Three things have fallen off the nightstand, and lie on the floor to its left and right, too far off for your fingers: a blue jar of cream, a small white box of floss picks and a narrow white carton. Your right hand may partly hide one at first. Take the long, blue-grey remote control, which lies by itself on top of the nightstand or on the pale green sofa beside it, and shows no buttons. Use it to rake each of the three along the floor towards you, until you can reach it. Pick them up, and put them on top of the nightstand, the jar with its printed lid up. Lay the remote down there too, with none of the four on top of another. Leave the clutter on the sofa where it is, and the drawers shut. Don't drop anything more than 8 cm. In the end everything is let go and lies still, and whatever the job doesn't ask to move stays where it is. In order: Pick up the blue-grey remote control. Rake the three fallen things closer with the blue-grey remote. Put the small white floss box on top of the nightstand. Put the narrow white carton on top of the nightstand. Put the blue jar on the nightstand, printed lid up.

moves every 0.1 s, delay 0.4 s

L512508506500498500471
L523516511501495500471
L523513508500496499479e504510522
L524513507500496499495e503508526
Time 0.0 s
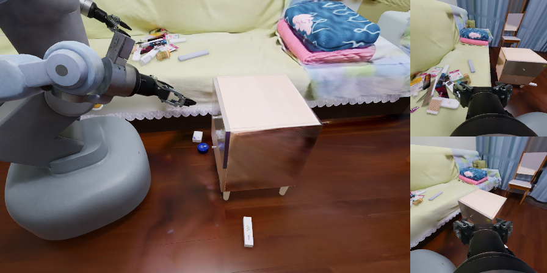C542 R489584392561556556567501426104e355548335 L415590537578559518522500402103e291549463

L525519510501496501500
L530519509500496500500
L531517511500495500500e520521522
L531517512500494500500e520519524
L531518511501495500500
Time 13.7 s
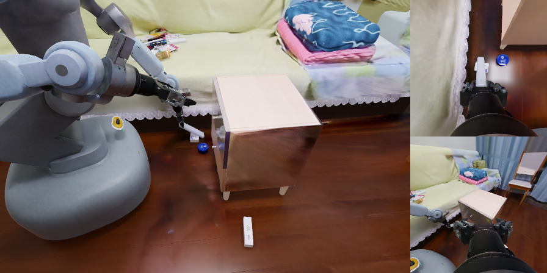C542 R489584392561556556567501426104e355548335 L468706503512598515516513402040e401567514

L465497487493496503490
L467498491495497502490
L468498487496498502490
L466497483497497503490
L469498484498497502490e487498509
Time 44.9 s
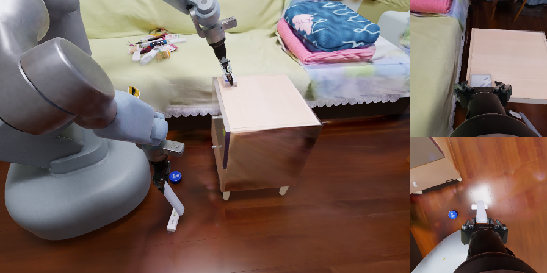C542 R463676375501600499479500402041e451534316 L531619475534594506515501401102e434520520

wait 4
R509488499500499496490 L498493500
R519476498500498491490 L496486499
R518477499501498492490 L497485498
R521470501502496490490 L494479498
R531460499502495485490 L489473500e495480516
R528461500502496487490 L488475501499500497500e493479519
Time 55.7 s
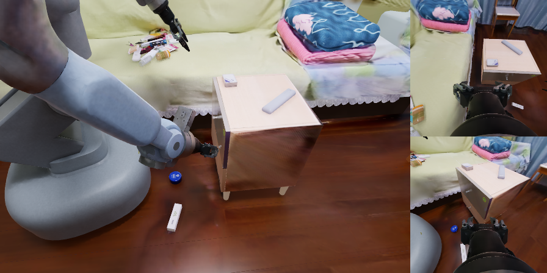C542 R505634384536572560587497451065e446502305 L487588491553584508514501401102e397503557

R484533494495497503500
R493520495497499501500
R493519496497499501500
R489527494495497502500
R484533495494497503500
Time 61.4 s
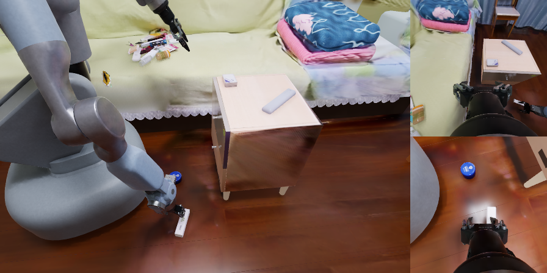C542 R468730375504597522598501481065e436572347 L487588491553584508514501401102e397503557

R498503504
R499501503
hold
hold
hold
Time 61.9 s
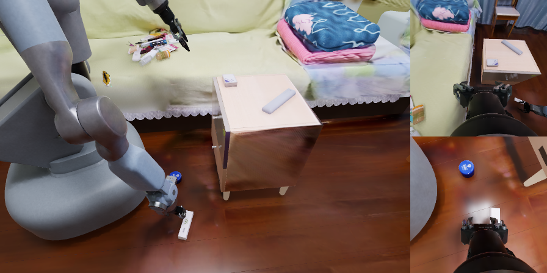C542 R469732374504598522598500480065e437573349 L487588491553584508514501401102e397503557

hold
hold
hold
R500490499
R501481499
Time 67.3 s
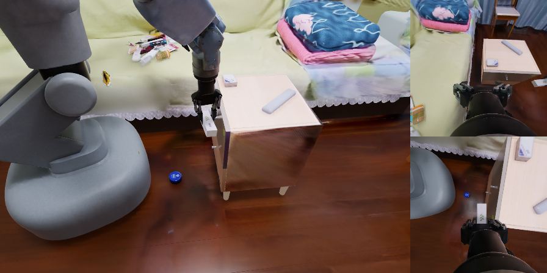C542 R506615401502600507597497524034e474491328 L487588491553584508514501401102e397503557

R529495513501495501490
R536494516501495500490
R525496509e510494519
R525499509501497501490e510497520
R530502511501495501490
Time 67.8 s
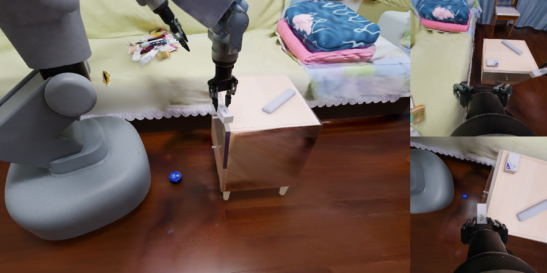C542 R518609409499600508594499533034e480487336 L487588491553584508514501401102e397503557

R535502513501496500490
R525502508
R517508504500499500490
R511514503
R509515503500499501490
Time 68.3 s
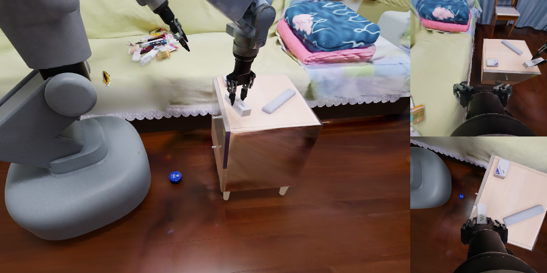C542 R532608416496599510591499542034e486486348 L487588491553584508514501401102e397503557

R508511503
R507508502e502510503
R505506502e501509501
R504506502501500500490
R504505501
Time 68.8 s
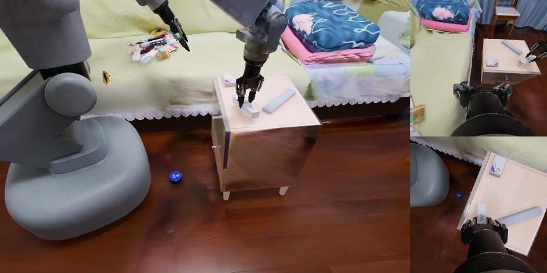C542 R539613418495599510590500544034e490490356 L487588491553584508514501401102e397503557

R504505502
R504505502500499500490
R504504502
R503502500500500500525
R501500500501500500525
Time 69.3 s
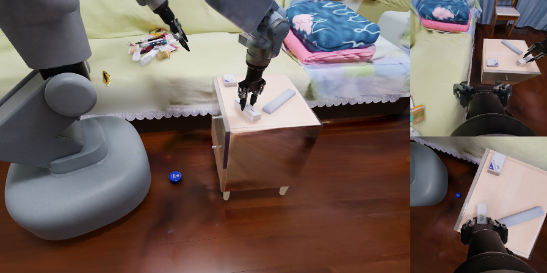C542 R541616419495599511590500544034e491493357 L487588491553584508514501401102e397503557

R500499501501500500522
R501500500500500500507
hold
hold
hold
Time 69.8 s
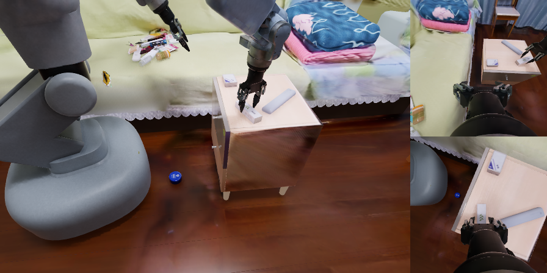C542 R542618420495599511589500545055e491494359 L487588491553584508514501401102e397503557

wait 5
R498482499
R497464498500501500500
R487469499501505498531
R472485500502508498531
R460493501502507499521e486500466
R461496503502507498506e486504469
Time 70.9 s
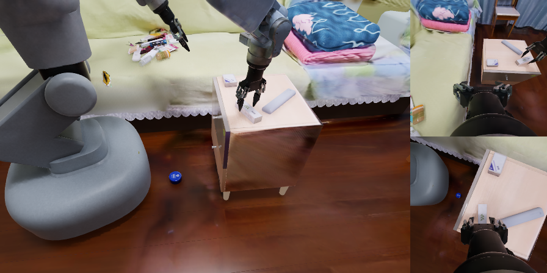C542 R541613419494599511589501545059e490493356 L487588491553584508514501401102e397503557

R460500505503507499500
R458504503502507500500
R474502502501505500500
R474504503501505499500
R471507501502508498500
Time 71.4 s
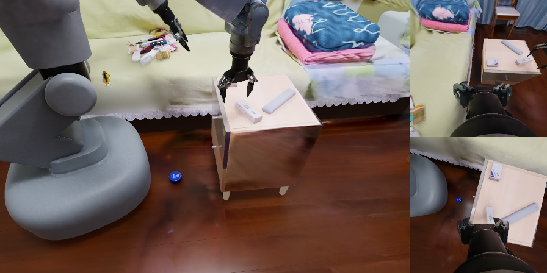C542 R528607419500599514595495531089e484489343 L487588491553584508514501401102e397503557

R459512501502508500500
R474507501501505500500e503475509
R479508499499504499500e504482510
R477514500501509498500
R465520499501509500500
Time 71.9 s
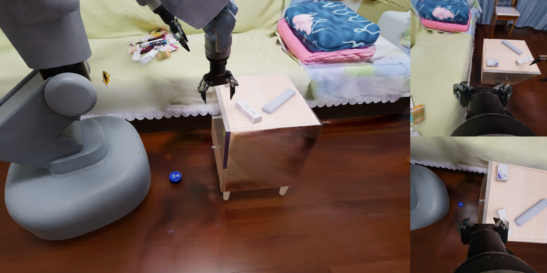C542 R512610419504599516598493517089e480492335 L487588491553584508514501401102e397503557

R476514498500505501500e504495507
R480517499500505501500e506500510
R483522501501508499500
R473529499501508501500
R481517501500505501500
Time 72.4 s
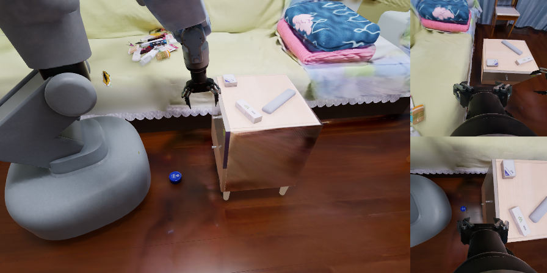C542 R500617420507598518600492503089e481487338 L487588491553584508514501401102e397503557

R486519502500505500500e509504517
R488527504502507500500e512507523
R483535497500507501500
R491522496499505500500
R490521500500505501500
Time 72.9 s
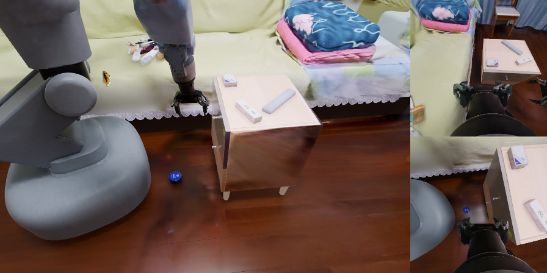C542 R491627421510598518599492490089e484492341 L487588491553584508514501401102e397503557

R492528504502507500500e507517518
R486535501501508501500e507523520
R491522497499504500500
R492522499500505500500
R492528503501508500500
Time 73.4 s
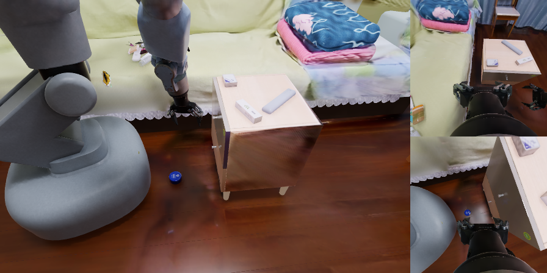C542 R485640422512598519597493478089e488499349 L487588491553584508514501401102e397503557

R486534500501508501500
R492521500501505501500
R493521500500505501500
R492528503501508500500
R486535501501509500500e491537503
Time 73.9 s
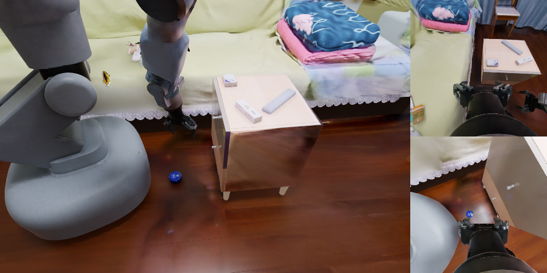C542 R480655422513597519594494466089e489511356 L487588491553584508514501401102e397503557

R492522499500505500500e492525498
R493522500501505500500
R493528504501508500500
R485535500500509501500
R493521501501505500500
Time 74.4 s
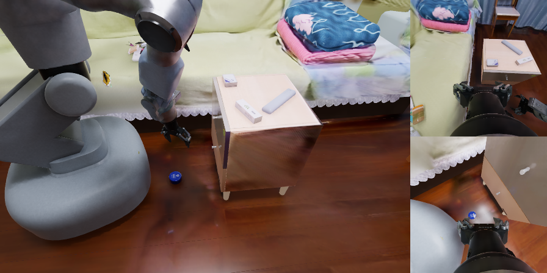C542 R474668423514597518589495455089e487524359 L487588491553584508514501401102e397503557

R494521499501505500500e489521499
R493528501501508500500e485528501
R487535500500509501500
R493522500500505500500
R495521500501505500500
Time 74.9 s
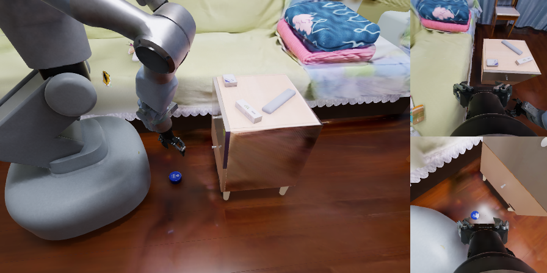C542 R469681424516597519583497445090e483536362 L487588491553584508514501401102e397503557

R493528501501508500500
R488532501500508500500
R493522500500506500500e483520500
R497517499501505500500e485516497
R497517499501505500500
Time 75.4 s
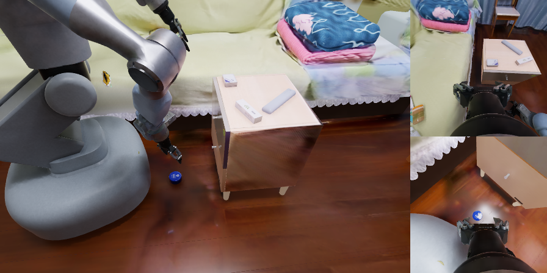C542 R465694425517597518575499434090e476548364 L487588491553584508514501401102e397503557

R495517499500504500500
R496513501500503500500
R498510500500503500500
R499508500
R499507500500502500500
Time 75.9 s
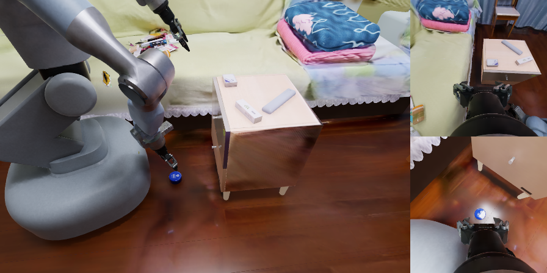C542 R460705425518597518568500427090e469557367 L487588491553584508514501401102e397503557

R499506500
R499506501500502500500
R499506501
R499505500501502500500
R500503500e495504496
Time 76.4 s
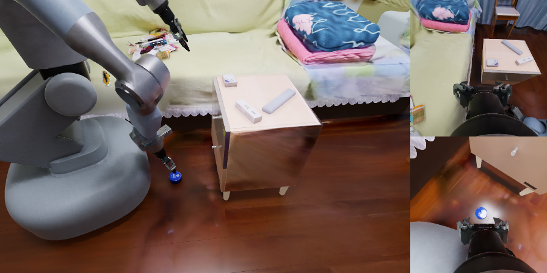C542 R459710426519597517565500424090e466561369 L487588491553584508514501401102e397503557

hold
R502500498
R502500497
R501500497
hold
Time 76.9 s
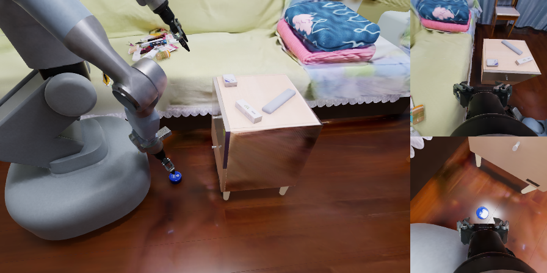C542 R458712426519597518563502423090e463563369 L487588491553584508514501401102e397503557

hold
hold
hold
R503514502
R506528503
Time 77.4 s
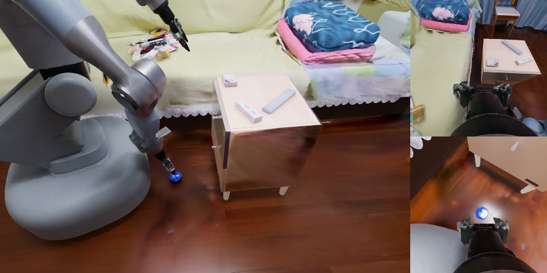C542 R458712426519597517563501422090e463564369 L487588491553584508514501401102e397503557

R510533503
R512533501
R511526500
R509518499499501499500e481513510
R507514499e483511507
R505513500
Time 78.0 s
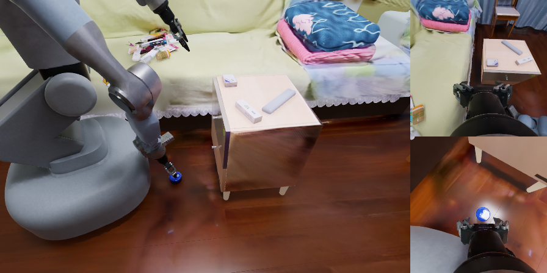C542 R459722428518597518564502423090e457569375 L487588491553584508514501401102e397503557

R504512501
R505512501
R504507501499501499460
R502503500499501499460
R501500501500501500460
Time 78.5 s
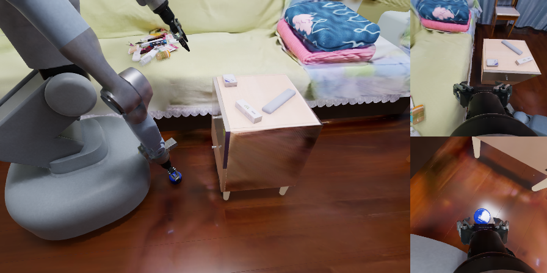C542 R462731428519597517563502422090e449575381 L487588491553584508514501401102e397503557

R500500501500500500460
R500500501500500500460
R500500501500500500460
R500490501
R500480501
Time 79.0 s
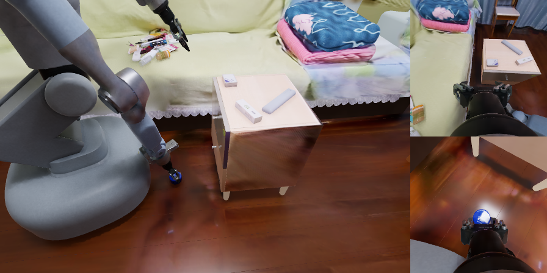C542 R463734428520597516562500422064e446576384 L487588491553584508514501401102e397503557

R501469503
R498464506e523482467
R496477507e511490478
R495492508
R499498505
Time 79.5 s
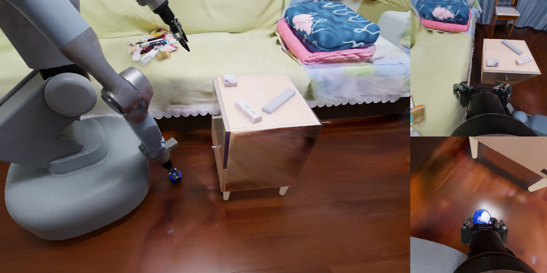C542 R464729427520597515562499422064e450574379 L487588491553584508514501401102e397503557

R501499502
R501499502
R501499502
R501499502
R501499501
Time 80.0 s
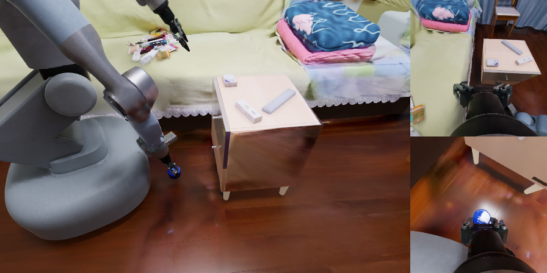C542 R463721428520597516562500422064e456570372 L487588491553584508514501401102e397503557

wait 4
R506483502500496500490
R512466503500492500490
R516453507501490499490
R512448509501489500490
R509446510501488501490e521469472
R512446510501488500490e517470471
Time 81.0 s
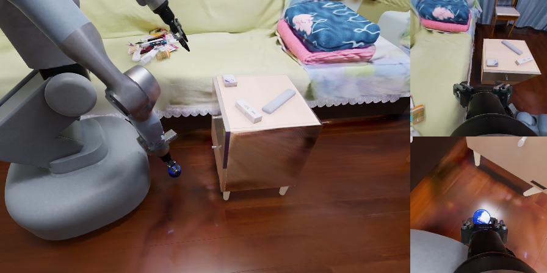C542 R465717428519597517565500424064e459567369 L487588491553584508514501401102e397503557

R512446510501489501490
R513445511501488500490
R515445510501488500490
R511447507501488500490e511468481
R513446508501488500490e509468481
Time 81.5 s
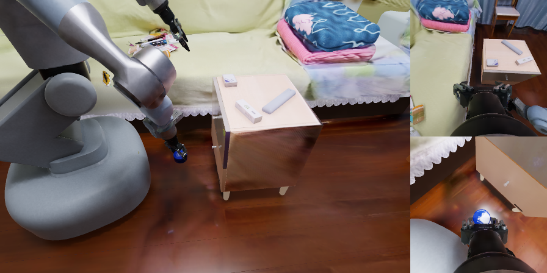C542 R473691430516597520579499439064e471551357 L487588491553584508514501401102e397503557

R512446508500489500490
R516444510501489499490
R514445509501489500490
R515446507501489500490
R514446507501489499490e509459494
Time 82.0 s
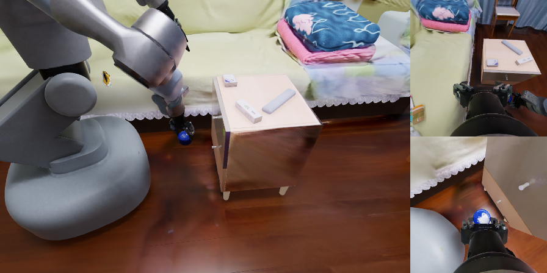C542 R481663433512597523591499457064e479533347 L487588491553584508514501401102e397503557

R515446505500489499490e513447502
R515446505499489499490
R524449505499488499490
R527453507500487499490
R541461506500488498490
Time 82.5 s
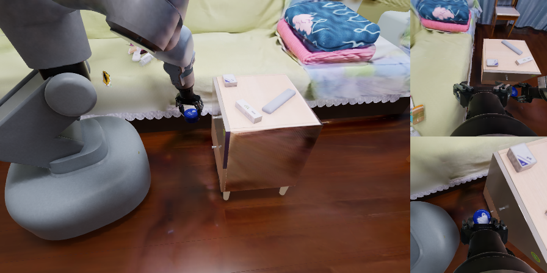C542 R489635437507596526597499477064e483514343 L487588491553584508514501401102e397503557

R547468506499487499490e506462521
R547479505499490499490e507467527
R545487503499492499490
R540493501498493500490
R527496501499497499490
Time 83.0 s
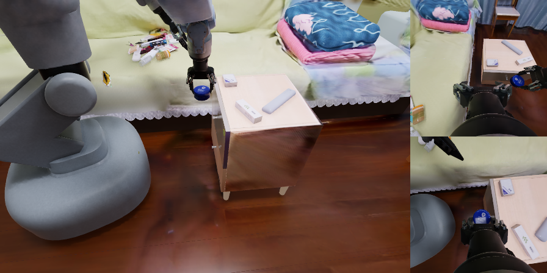C542 R502612441501596528600499501064e486490347 L487588491553584508514501401102e397503557

R527498502499497499490
R530501503499493501490e506493527
R540500504499493500490e507496532
R529500499499497499490
R528503500499498499490
